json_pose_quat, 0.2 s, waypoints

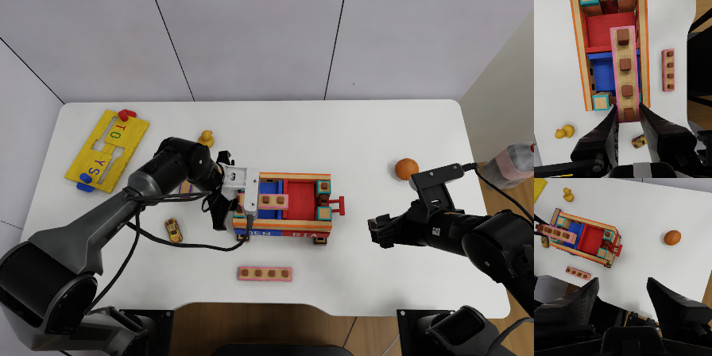R 192 -203 239, 39 25 -89, 26 -95 -15, 82. L 266 102 152, 1 -26 -97, -100 1 -2, 31. Camera 12 8 854, 40 3 -92, 0 -100 -4
{"right": {"position": [0.192, -0.203, 0.239], "rotation": [0.102, -0.965, -0.110, -0.216], "gripper": 0.082}, "left": {"position": [0.266, 0.102, 0.152], "rotation": [0.088, 0.696, -0.706, 0.097], "gripper": 0.031}}

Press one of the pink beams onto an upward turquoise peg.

{"right": {"rotation": [0.103, -0.965, -0.110, -0.215], "gripper": 0.081}, "left": {"position": [0.256, 0.098, 0.151], "rotation": [0.093, 0.684, -0.718, 0.092], "gripper": 0.000}}
